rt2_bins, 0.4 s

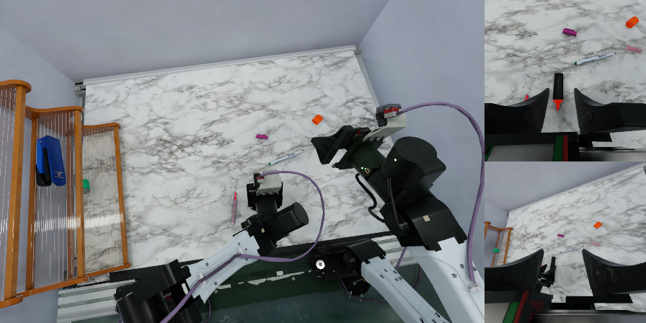R 313 -243 246, 89 19 -41, 3 -93 -36, 85. L 258 -79 50, 87 -8 -48, -7 -100 3, 53. Camera 149 -1 766, 27 -4 -96, -16 -99 0

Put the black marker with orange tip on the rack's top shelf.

0 128 128 128 128 128 128 0 131 128 119 130 129 129 100
